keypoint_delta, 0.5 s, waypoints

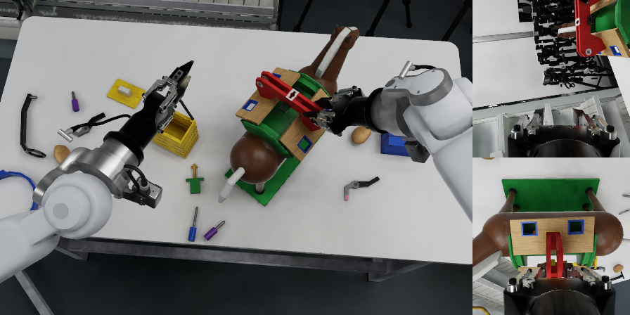R 141 806 400, -50 77 40, -62 0 -78, 24. L -85 709 422, 50 18 85, -19 98 -10, 42. Camera 1081, 0 94 35, 100 0 0

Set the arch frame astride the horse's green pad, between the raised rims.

R500505500511499513489499486 L500500500499504500501495500
